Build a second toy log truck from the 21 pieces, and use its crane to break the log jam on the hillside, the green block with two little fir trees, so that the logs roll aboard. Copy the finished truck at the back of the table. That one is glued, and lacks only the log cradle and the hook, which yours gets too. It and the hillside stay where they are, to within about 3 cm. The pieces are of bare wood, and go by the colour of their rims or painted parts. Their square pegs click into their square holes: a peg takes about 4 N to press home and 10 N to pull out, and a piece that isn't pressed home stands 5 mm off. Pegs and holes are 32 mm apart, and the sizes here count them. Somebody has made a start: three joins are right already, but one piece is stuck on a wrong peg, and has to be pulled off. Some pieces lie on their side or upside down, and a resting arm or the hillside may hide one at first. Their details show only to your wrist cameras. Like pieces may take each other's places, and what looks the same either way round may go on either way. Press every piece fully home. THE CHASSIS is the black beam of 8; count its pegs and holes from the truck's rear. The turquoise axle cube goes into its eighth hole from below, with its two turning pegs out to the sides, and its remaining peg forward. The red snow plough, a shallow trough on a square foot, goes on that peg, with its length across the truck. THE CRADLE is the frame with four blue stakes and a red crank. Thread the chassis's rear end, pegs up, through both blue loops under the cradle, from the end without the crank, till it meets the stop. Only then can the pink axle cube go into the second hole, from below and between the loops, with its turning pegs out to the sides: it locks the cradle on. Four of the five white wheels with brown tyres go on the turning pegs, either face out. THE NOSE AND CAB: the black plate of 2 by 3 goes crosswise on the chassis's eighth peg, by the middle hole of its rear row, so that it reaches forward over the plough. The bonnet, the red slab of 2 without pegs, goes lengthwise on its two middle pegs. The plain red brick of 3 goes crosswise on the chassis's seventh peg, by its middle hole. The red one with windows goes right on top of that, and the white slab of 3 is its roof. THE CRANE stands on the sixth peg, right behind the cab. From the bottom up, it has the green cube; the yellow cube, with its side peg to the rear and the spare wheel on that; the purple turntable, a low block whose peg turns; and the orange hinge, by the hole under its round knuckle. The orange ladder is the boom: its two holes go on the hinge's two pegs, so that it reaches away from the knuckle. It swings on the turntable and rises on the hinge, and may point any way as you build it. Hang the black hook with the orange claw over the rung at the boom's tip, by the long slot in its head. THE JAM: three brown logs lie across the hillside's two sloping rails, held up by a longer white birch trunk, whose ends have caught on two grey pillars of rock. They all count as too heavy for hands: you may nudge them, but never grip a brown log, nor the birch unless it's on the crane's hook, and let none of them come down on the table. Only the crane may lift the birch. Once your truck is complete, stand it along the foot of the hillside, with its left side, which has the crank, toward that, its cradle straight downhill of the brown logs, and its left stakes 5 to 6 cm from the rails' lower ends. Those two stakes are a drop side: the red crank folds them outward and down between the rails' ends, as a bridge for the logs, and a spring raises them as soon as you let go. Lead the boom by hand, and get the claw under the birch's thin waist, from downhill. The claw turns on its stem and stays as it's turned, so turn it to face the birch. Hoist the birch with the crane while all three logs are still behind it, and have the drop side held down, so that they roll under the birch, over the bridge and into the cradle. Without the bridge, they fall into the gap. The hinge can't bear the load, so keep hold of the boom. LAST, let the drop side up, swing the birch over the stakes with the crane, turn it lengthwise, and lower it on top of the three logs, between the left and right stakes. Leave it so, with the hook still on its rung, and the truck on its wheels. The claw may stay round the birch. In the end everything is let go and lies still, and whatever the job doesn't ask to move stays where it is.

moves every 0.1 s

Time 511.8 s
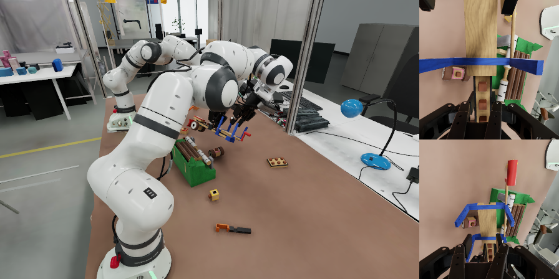C533 R531626472442582494435450443050e495551388 L503642485459583462440444443032e427561563

R504498490 L499501503
R504498490 L499500502
R504498490 L499500502
R504498490
R503498489
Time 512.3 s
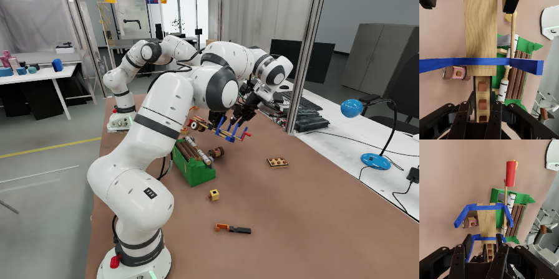C533 R531626472442581494435450443050e495552388 L503642486458583462440444443032e427561563

R503497489
R503498491
R503498492
R502498493
R502498493
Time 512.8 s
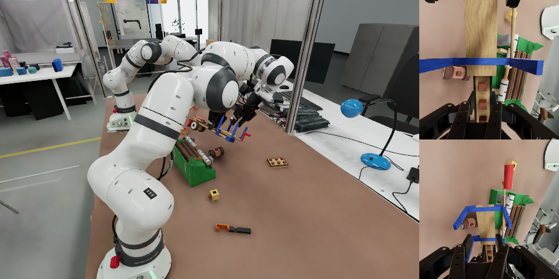C533 R531626471442581494435449444050e495552388 L503642486458583463440444443032e427561563

R502498493
R502499494
R502499496
R501500498
hold
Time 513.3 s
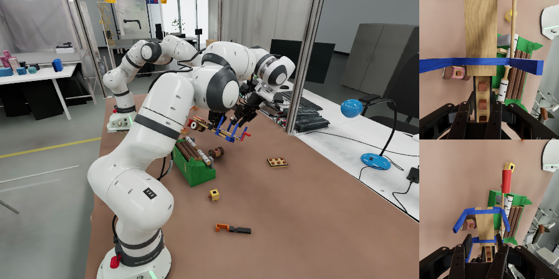C533 R532626470441581493435448444050e496552388 L503642486458583463440444443032e427560563

hold
hold
hold
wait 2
R501490494 L501505505502501498490
R501481489 L501508511505503496490
